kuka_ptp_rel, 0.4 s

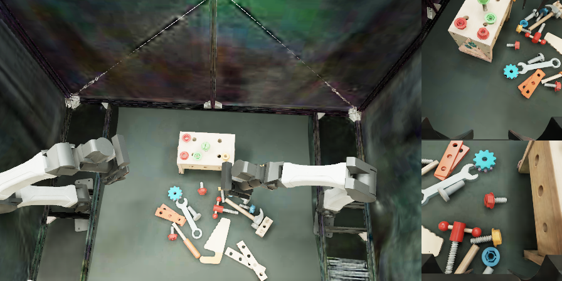R joints 0 85 55 -25 -4 -7, 55 -120 71, 3 57 -82, 100 -3 1, 46. L joints 10 55 71 -70 0 0, 65 274 224, 19 -55 -81, -94 -34 0, 48. Camera -274 -38 1347, 38 1 -93, 2 -100 0

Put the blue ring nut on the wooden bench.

R: PTP_REL {A1 0.03, A2 5.05, A3 -0.43, A4 5.33, A5 -0.15, A6 -0.01}
R: GRIP(48.7)
L: GRIP(48.9)
